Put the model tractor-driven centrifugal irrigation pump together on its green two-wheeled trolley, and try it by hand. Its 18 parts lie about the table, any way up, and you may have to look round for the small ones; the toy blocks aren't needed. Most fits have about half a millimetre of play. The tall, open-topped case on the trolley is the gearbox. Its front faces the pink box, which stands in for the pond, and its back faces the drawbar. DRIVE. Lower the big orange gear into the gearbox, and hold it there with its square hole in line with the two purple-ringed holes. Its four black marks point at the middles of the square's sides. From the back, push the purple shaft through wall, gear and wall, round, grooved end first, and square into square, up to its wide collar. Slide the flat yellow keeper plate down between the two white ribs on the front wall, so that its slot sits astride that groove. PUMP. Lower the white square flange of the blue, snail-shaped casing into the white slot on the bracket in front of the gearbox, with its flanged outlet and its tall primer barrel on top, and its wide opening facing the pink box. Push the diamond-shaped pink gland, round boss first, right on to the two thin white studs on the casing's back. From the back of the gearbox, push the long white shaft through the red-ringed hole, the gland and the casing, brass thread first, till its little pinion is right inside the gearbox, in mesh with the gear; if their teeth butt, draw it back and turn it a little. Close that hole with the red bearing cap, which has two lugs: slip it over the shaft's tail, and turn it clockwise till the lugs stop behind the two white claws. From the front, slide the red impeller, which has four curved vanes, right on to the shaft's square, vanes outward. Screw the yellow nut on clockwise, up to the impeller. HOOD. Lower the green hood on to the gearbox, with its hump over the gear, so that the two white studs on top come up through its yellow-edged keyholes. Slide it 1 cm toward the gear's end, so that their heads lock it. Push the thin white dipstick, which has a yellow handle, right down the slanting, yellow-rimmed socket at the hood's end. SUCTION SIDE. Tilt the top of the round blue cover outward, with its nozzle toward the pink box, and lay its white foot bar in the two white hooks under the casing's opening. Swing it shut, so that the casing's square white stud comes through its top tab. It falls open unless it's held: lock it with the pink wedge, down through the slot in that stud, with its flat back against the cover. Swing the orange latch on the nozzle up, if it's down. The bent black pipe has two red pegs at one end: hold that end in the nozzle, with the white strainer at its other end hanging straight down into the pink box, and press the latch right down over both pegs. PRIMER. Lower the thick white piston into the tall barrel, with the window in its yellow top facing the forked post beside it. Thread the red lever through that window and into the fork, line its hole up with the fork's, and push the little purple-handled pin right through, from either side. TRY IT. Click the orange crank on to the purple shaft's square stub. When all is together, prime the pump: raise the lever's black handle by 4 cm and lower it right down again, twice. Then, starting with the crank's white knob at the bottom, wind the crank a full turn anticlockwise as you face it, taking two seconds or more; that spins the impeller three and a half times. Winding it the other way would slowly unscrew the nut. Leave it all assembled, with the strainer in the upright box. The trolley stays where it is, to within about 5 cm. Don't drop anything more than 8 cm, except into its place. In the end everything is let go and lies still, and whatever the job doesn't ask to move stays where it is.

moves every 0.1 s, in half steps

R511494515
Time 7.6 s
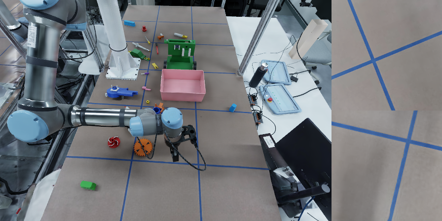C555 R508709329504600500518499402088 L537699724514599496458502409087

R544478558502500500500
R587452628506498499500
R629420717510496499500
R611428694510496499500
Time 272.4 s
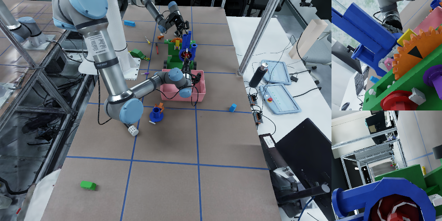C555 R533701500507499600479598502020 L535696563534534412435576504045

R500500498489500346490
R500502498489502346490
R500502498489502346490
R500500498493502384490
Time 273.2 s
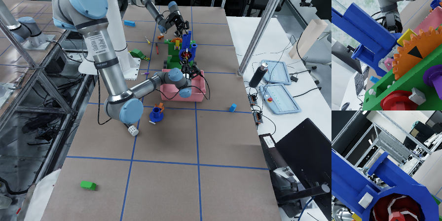C555 R533701500507499600563577496020 L535696563534534412435576504045

R502500496
R502500496
R502500496
hold
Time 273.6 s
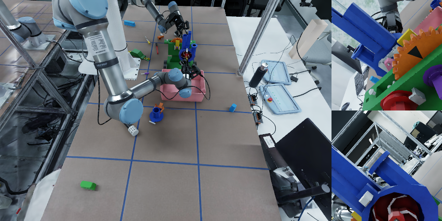C555 R533701500507500600565576496020 L535696563534534412435576504045

hold
hold
hold
hold
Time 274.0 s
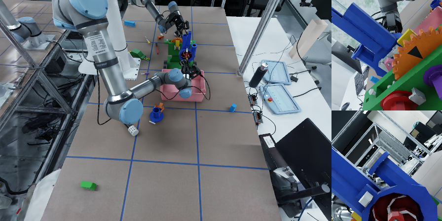C555 R533701499507500600564577496020 L535696563534534412435576504045

hold
R500498500
R502498498
R502496496
R502496498
R500498500
R500498504
R499500506
R499500508
R499500510
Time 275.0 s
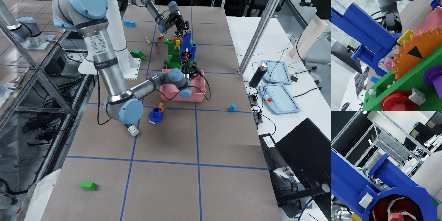C555 R534700499507499600564577496020 L535696563534534412435576504045

R499500510
R499500510
R499500510
R499502512
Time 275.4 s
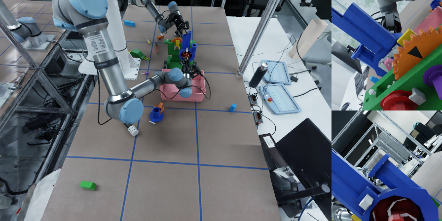C555 R534700500507499600564577496020 L535696563534534412435576504045

R499502512
R499502510
R497504508
R497504506
